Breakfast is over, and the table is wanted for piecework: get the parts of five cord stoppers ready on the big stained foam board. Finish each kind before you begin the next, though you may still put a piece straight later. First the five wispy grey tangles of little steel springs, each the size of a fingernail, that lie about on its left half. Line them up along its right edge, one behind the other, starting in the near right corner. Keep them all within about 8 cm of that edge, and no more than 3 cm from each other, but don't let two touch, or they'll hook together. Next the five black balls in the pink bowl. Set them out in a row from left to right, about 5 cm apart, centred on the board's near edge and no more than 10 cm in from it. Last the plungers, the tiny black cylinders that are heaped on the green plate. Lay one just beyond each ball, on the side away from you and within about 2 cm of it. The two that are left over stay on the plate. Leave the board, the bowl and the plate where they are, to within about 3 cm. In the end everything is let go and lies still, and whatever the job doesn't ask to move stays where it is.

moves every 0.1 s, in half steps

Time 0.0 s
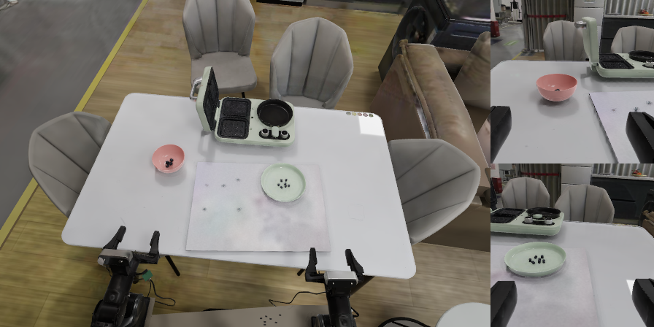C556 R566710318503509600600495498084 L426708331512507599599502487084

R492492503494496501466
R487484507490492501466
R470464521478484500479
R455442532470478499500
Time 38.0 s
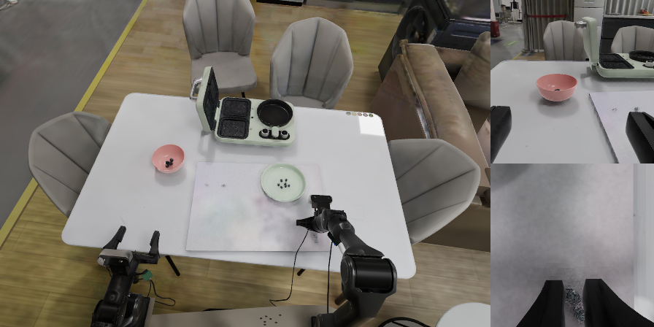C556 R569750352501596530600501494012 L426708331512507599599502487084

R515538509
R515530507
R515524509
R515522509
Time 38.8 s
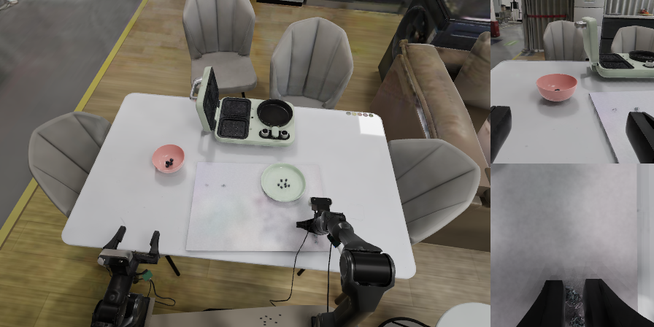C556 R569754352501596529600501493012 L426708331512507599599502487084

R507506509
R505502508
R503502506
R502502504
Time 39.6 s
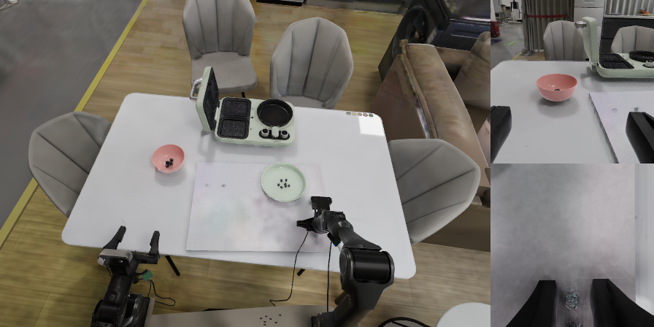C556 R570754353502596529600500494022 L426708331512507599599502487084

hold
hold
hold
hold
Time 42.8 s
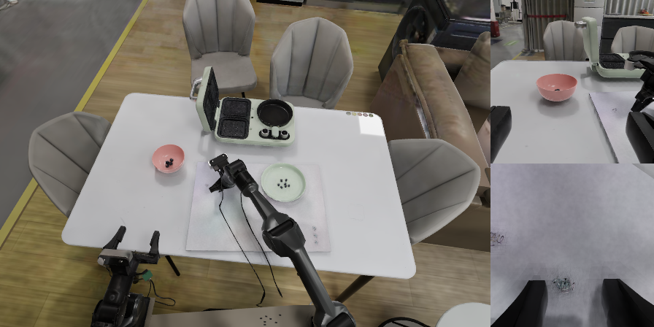C556 R486753396483594529584499554038 L426708331512507599599502487084

R478456502509498509500
R480442504511498511500
R480440504511498511500
R482440504509498509500
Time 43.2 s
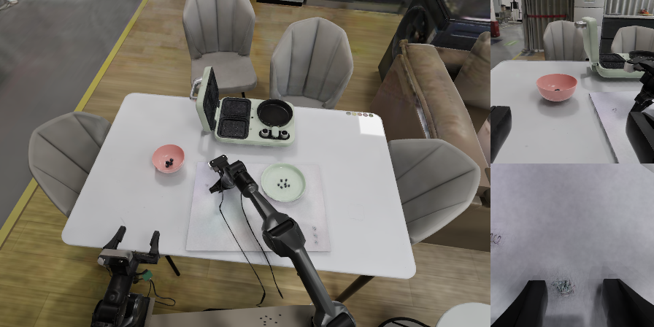C556 R486754396483594530584499554038 L426708331512507599599502487084

R482440504509498509500
R482440502509498509500
R482440500509498509500
R486444501507498507500
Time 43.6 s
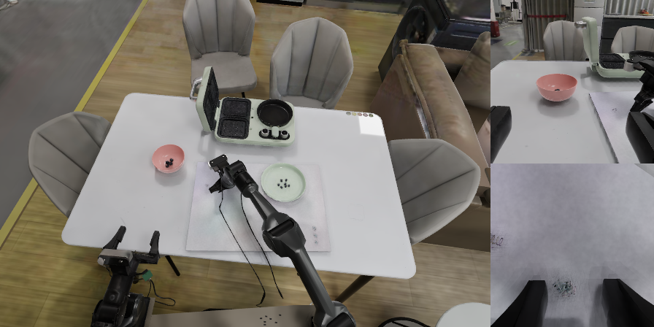C556 R485753396482593531584499554038 L426708331512507599599502487084

R486450503507498507500
R492462501505498506500
R498478498
R500492498
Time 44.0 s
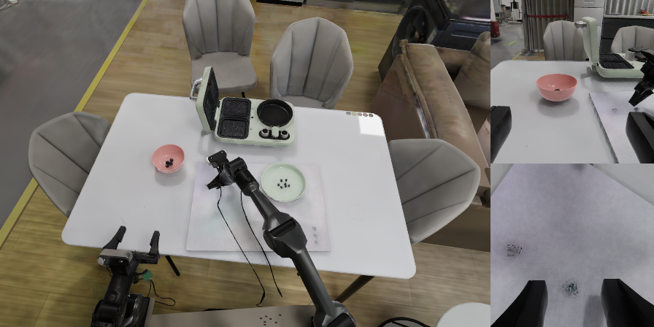C556 R483747397478592534584500554038 L426708331512507599599502487084

R502504498
R502506498
R502506500
R502504500
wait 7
R498506498504476504500
R496510498509452507500
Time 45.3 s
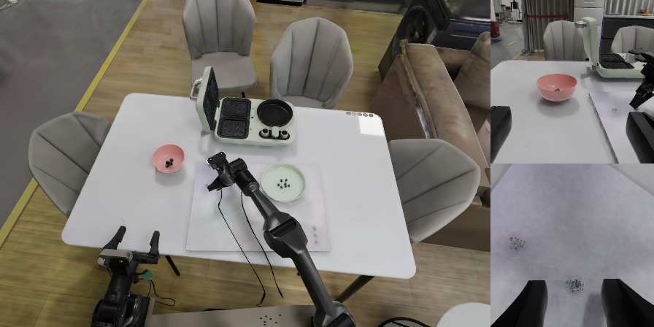C556 R483748396478592532582500557038 L426708331512507599599502487084

R492506503515428513500
R495494511520420518500
R495490511520414520500
R493490507518414520500
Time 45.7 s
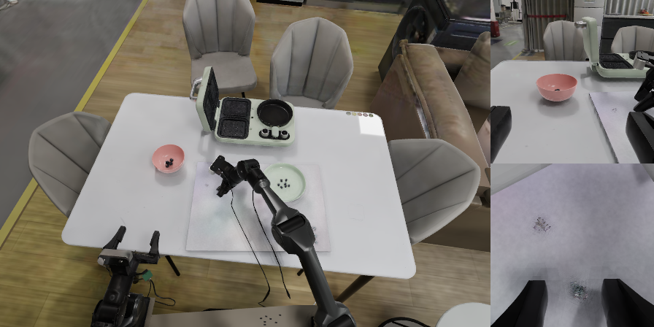C556 R483750395459588523551501586038 L426708331512507599599502487084

R492500501512434517500
R493512493505454512500
R493516491499476508500
R491512491497488508500
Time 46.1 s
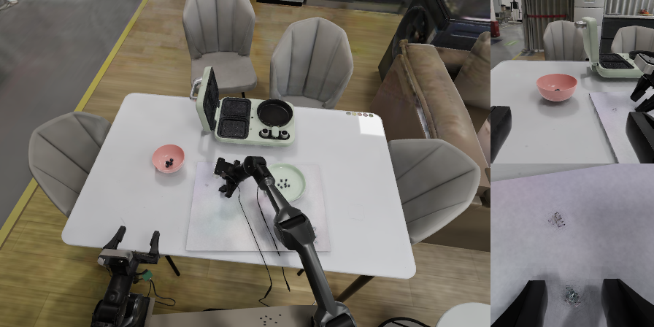C556 R482752396448585514520497598038 L426708331512507599599502487084

R491508493495496507500
R493508495495500507500
R495510494495502507500
R495510494495502507500
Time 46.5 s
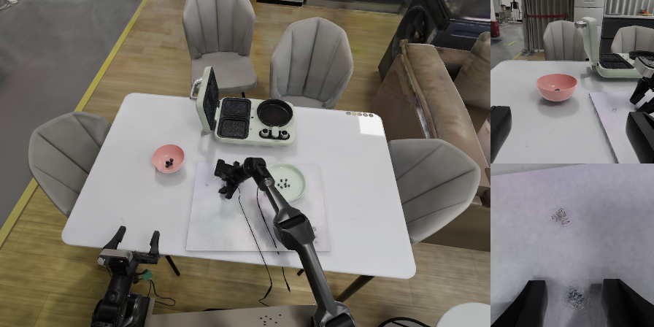C556 R482754395448585513519497598038 L426708331512507599599502487084

R494504499495502509500
R494504499495502507500
R494502499495502507495
R496502496495502507495
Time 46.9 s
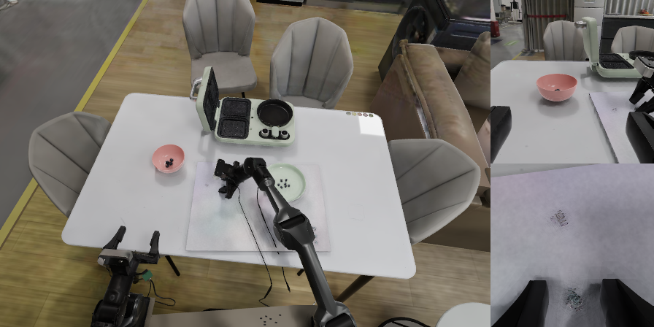C556 R482754396448584513519497598035 L426708331512507599599502487084

R495504494495502507494
R495504494495502507494
R496504496496502504494
R495504494496500502494
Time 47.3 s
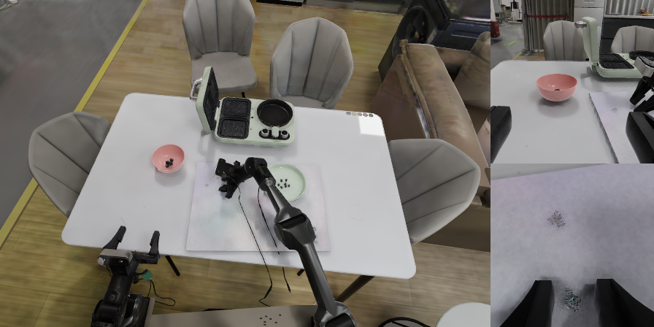C556 R482754396446583513521498598027 L426708331512507599599502487084

R495504492496500500494
R497504492496498500494
R497504492496498500494
R499504494498498500494
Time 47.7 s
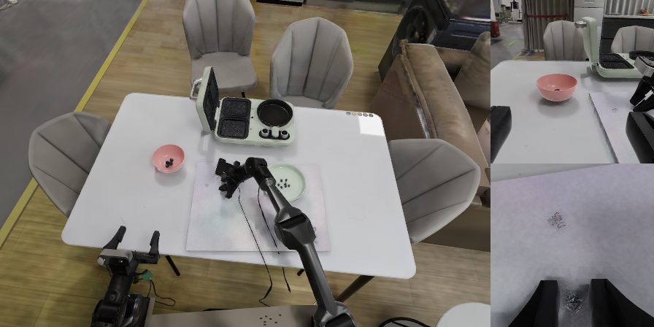C556 R482754396445583513521498598020 L426708331512507599599502487084

R500502496498500500494
R500502496498500498494
R502504496498500498494
R502502498500500498495
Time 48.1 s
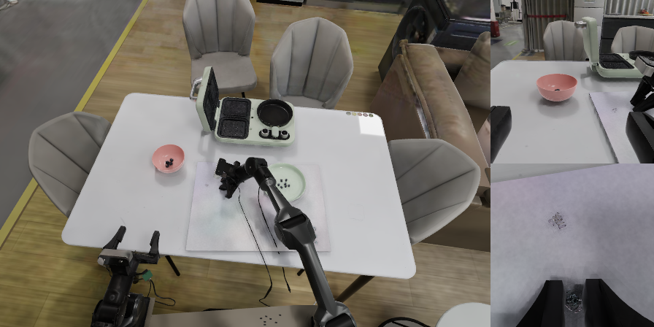C556 R482754396445583513521499598012 L426708331512507599599502487084

R500502498500500500495
R500502498500500500495
R500502498500498498495
R500504498500498498507
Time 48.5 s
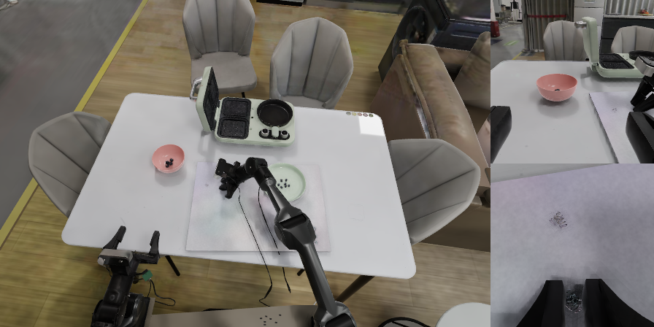C556 R482754396445583512521499598011 L426708331512507599599502487084

R500502500
hold
hold
hold
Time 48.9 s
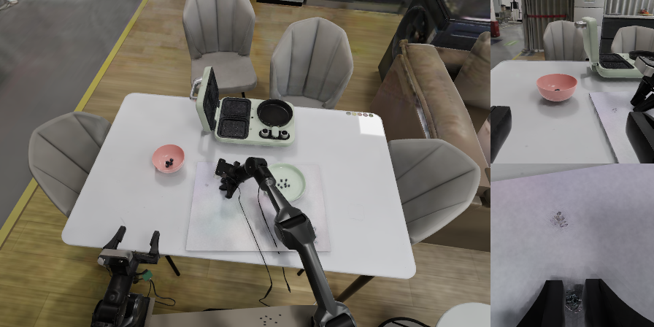C556 R482754396445583512520499598012 L426708331512507599599502487084

hold
R500488500
R500474500
R504442498
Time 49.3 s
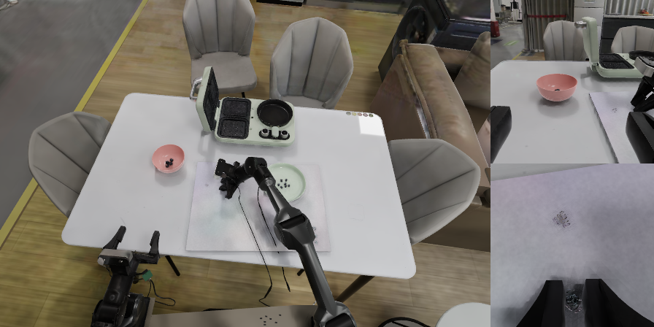C556 R482753395446584510519500598012 L426708331512507599599502487084

R508412497502502504500
R528402495504508504500
R544400494504514504500
R583426484502530502500
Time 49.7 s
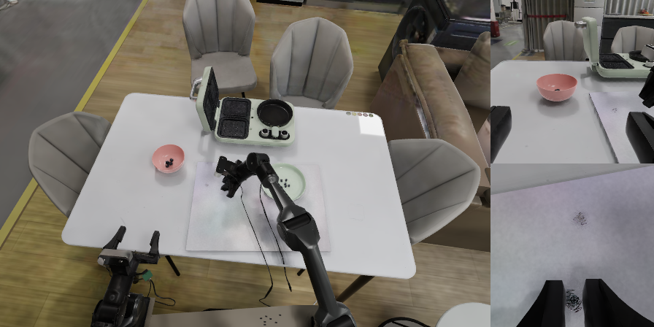C556 R486744390448585508521504598012 L426708331512507599599502487084

R615450484502546500500
R648470474500570496500
R664478471499584494500
R672482466497598492500
